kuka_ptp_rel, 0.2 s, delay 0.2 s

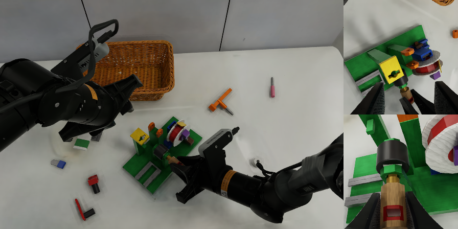R joints 49 106 -16 -5 -58 17, 231 -21 72, 54 70 -47, 67 -69 -26, 20. L joints -37 81 -65 3 52 -68, 283 95 235, 39 -27 -88, 37 -83 42, 40. Camera -1 15 684, 52 -4 -85, -9 -100 0

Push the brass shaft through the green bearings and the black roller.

R: PTP_REL {A1 -0.04, A2 0.36, A3 -0.87, A4 -0.08, A5 0.50, A6 0.06}
R: GRIP(0.0)
L: GRIP(39.7)
